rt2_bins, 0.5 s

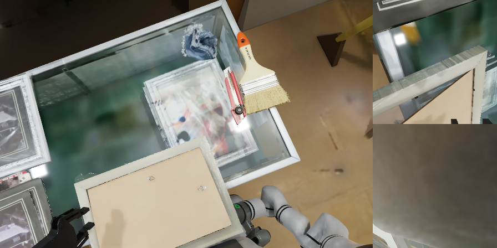R 138 46 22, 14 81 57, 40 -57 72, 61. L 250 236 103, 31 -58 -75, 89 -11 45, 34. Camera 248 1 755, 18 -7 -98, -36 -93 0

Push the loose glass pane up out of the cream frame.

0 128 128 128 128 128 128 0 79 121 131 116 78 119 118
